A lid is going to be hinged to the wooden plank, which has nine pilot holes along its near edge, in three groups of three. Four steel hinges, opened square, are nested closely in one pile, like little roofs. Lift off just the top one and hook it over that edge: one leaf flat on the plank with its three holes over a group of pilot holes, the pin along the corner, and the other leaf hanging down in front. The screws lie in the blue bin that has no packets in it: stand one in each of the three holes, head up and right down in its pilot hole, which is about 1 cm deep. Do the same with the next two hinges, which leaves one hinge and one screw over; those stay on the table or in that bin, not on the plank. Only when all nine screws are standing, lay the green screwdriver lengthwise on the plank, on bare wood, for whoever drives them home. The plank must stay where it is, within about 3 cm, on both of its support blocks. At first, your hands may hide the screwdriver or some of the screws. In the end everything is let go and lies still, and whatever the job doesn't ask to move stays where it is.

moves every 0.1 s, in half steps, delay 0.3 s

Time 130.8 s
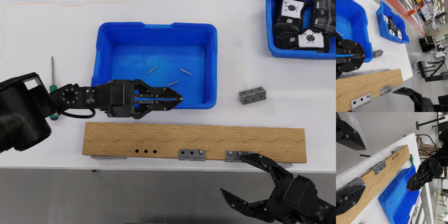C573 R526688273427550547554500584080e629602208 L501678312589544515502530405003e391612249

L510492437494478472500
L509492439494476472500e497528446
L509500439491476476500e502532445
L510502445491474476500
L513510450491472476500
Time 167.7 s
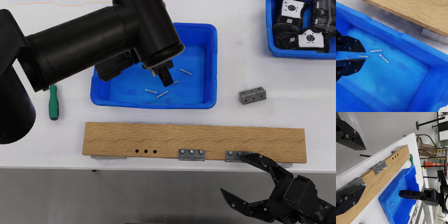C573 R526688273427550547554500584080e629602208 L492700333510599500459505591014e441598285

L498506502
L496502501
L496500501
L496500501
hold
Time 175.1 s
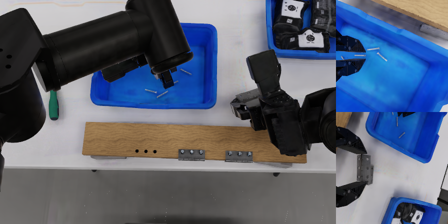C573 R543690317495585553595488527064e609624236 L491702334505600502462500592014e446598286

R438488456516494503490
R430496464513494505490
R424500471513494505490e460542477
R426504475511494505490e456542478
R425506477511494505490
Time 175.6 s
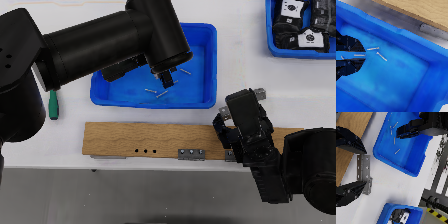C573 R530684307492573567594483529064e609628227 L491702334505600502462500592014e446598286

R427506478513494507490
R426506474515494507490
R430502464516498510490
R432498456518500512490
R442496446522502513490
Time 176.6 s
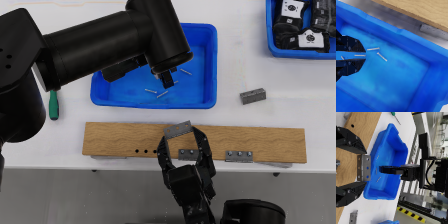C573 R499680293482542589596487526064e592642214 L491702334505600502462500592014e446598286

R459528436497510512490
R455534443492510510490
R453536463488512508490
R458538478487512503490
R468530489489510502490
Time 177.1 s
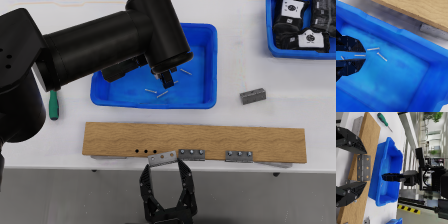C573 R489683277484533593598497517064e582645201 L491702334505600502462500592014e446598286

R479524502492512500490
R483522511492514500490e449504483
R485518513494514501490e450502483
R492516508494512501490
R494512507496508501490
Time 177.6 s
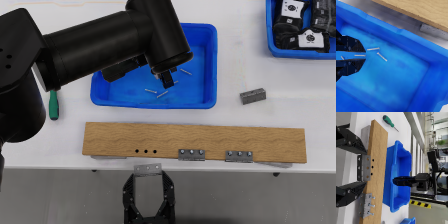C573 R481691274493541591600501508064e568648198 L491702334505600502462500592014e446598286

R498510510498508500490
R500510510498510500490
R501508515498510500490
R501506513498508500490
R503504507
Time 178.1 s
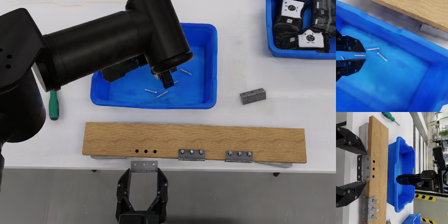C573 R478694276500544590600501499064e560648196 L491702334505600502462500592014e446598286

R501502504
hold
hold
hold
R503502513490502500490
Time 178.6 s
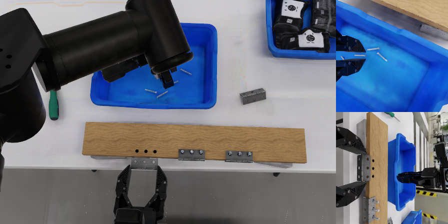C573 R478695278504545589600500496064e557648196 L491702334505600502462500592014e446598286

R504502521484500500490
R503494525485500503490
R503496515491500502490
R503500513
R501504513
R501504513
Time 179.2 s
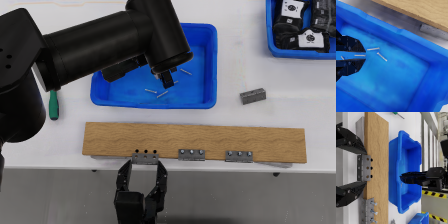C573 R479696281504553585600501495064e557649198 L491702334505600502462500592014e446598286

R500504510
R500504510
R500504508
R501502506
hold
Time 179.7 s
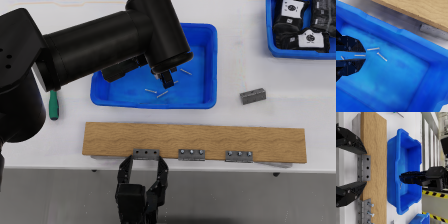C573 R479696284504554584600501495064e557649199 L491702334505600502462500592014e446598286

Re504502511
Re504502511
hold
hold
hold
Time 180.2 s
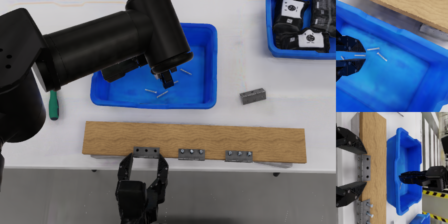C573 R479697285504554584600501495064e556649200 L491702334505600502462500592014e446598286

R498500500
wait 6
R498500500
hold
hold
hold
hold
R498500500500500500517
R498500500500500500517
R500500500500500500514
R502500500500500500506
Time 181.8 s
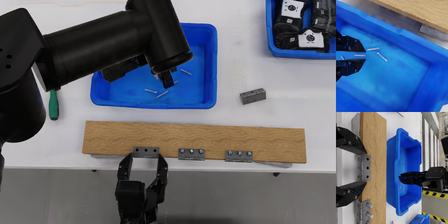C573 R479697285504554584600501495065e557649201 L491702334505600502462500592014e446598286

hold
hold
hold
hold
R500496492502500500500
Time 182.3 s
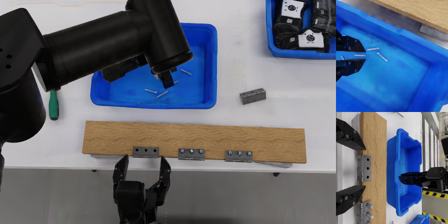C573 R479697285504554584600501495080e557649201 L491702334505600502462500592014e446598286

R500490482504498501500
R500486471510488500500
R501484467517478498500
R504488470518470494500
R505486479516468491500
R511486488517468489500
R511488488517466489500
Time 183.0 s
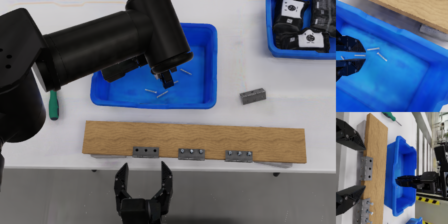C573 R479694280495546589600500506080e564649200 L491702334505600502462500592014e446598286

R515492489516466491500
R517490489516466493500
R520490492513466495500
R524490493513466497500
R529490496509464498500
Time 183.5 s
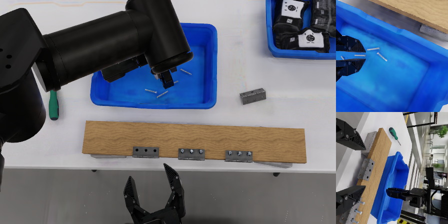C573 R481691276470535589593490535080e582645205 L491702334505600502462500592014e446598286

R532492495502462498500
R536490502494466499500
R538490502488468497500e571444520
R536488506486472497500e560448515
R535492510485480495500
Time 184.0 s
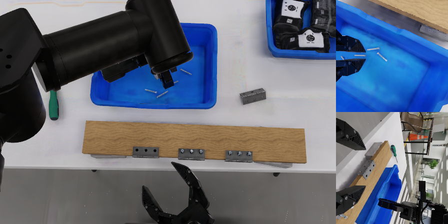C573 R487689273443531576577486563080e601636212 L491702334505600502462500592014e446598286

R526492512487486495500
R514494509495492497500
R510496508497494497500
R512500503491492496500
R517498508491492496500
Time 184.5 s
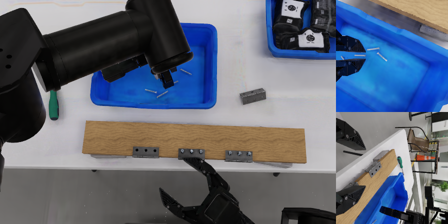C573 R494688274430542558562494578080e614625217 L491702334505600502462500592014e446598286

R516496510491492496500
R517498508491492496500
R510496508497496497500
R505498505
hold
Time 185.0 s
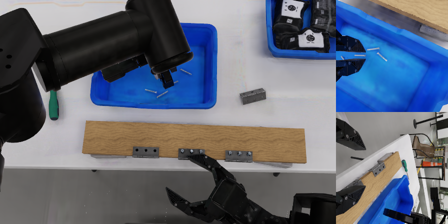C573 R497688274427549549555500583080e617621219 L491702334505600502462500592014e446598286

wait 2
L502506500
L504512501
L504514499
L505516495498502500500
L505516497
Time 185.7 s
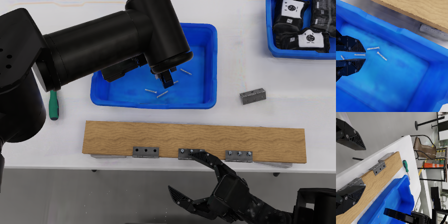C573 R498688274427550547555500584080e618619220 L491703335505600502461500592014e446598286

L505516497
L505516497500502500500
L505518497
L503512497
L503508497
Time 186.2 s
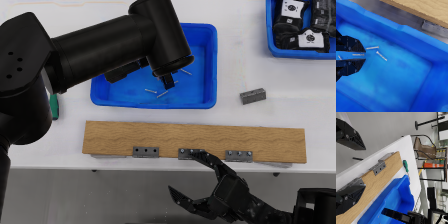C573 R498688274427550548555500584080e618619220 L491706335505600502462500593014e448600285

L503508497
L503510497
L503508497
L505506497
L505506497
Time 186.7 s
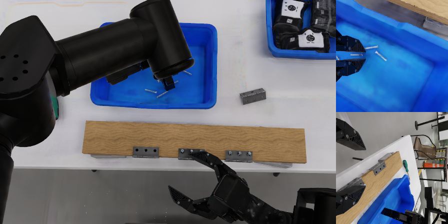C573 R498688274427550548555500584080e618619220 L492708335505600502462500593014e448601285

L503506497
L503506497e497512495
L503506497e497514495
L506508491
L501506496
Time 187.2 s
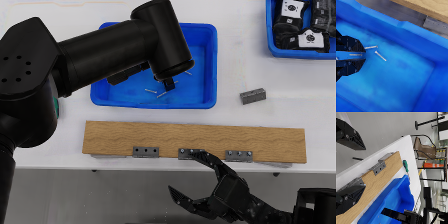C573 R498688274427550548555500584080e618619220 L492709335504600502463499593014e449601284

L500500500
hold
hold
hold
L500502500500500500495
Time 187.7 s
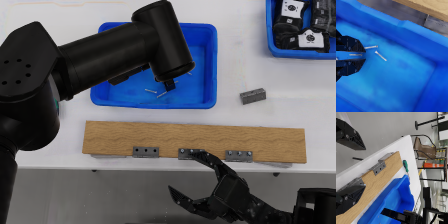C573 R498688274427550548555500584080e618619220 L492709335505600502463500593014e449603284

L500502500500500500495
L500500498500500500495
L502500498500500500495
L502500498500500500495
L500500498500500500495
hold
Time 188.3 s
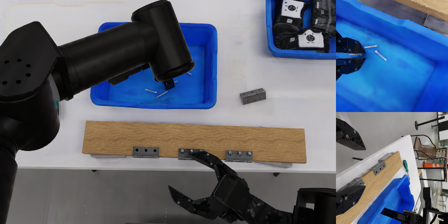C573 R498688274427550548555500584080e618619220 L492709335505600502463500593007e449603284

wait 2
L498500500500500500506
L500500500
L500500500
hold
L502478498497492493500
L503456497492482488500
L500444500490476481500
L504444501489472477500
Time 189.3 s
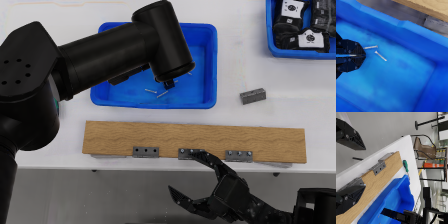C573 R498688274427550548555500584080e618619220 L492709334505600501462501592003e448603284

L499468504495484487500
L503490503
L504500499
hold
hold
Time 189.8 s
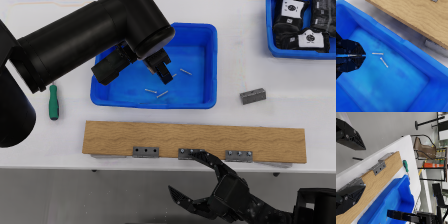C573 R498688274427550548555500584080e618619220 L492699333519598496447513584003e439600285

L501488496494488490500
L502474492490476479500
L495472495487470477500
L500474490485470476500
L500478490487470477500
L494480490487470477500
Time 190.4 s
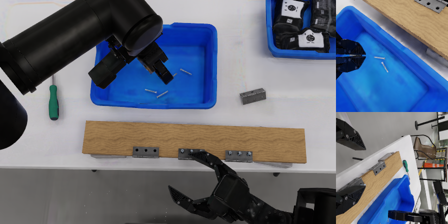C573 R498688274427550548555500584080e618619220 L493696332528596494440523577003e435601283

L497482487485472476500e456508484
L499482487483472476500e459506483
L490486490484472480500
L492486488484472478500
L495486485482474478500
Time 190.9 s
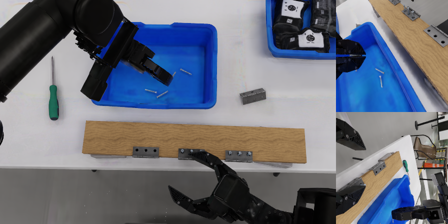C573 R498688274427550548555500584080e618619220 L493690329551586491431547555003e424605279

L495486485480474477500
L493486484480472479500
L489490483480472479500
L492490480480474477500
L493492478478476479500
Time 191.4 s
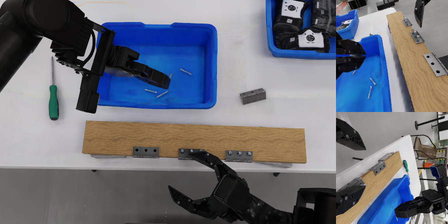C573 R498688274427550548555500584080e618619220 L493685325569572493432568528003e415610273

L491492476478476479500e467514464
L491492476478476479500e463514461
L488496471475478482500
L492494470476478480500
L490492473476476480500
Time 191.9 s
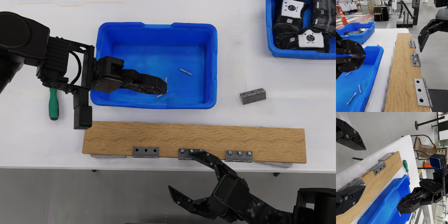C573 R498688274427550548555500584080e618619220 L491681320583555498445583499003e406615263

L490494469474478480500
L490492469474480480500
L488492469473480482500
L488492469473480482500
L491492467473482482500
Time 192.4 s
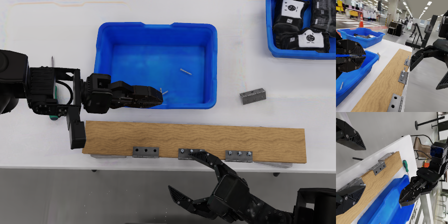C573 R498688274427550548555500584080e618619220 L489678313592539506465588469003e399619252

L491492467471482481500
L491492465471482481500
L492494463469482481500
L491494465469484481500
L491496465469484481500
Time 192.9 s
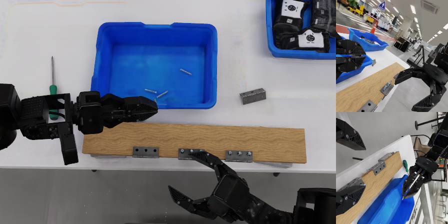C573 R498688274427550548555500584080e618619220 L487674306596524515488582443003e393620241

L493496468469484481500
L494498464469484483500
L493498466469484483500
L495502466469484483500
L497506469469484483500
